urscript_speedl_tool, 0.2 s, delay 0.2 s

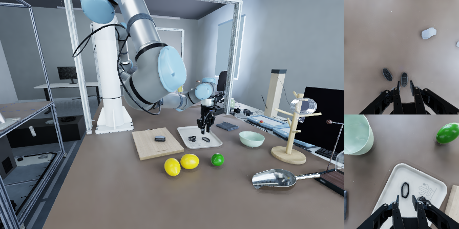R 205 405 918, 0 100 0, -81 0 -59, 42. L -178 419 1646, 0 100 0, 68 0 -73, 34. Camera 464, 0 31 95, 100 0 0

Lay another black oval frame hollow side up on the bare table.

speedl(in_tool([0.016, 0.001, 0.058, 0.00, 0.00, -0.04]), a=5) # right
rq_move(133) # right
speedl(in_tool([0.000, 0.000, 0.000, 0.00, 0.00, 0.00]), a=5) # left
rq_move(155) # left
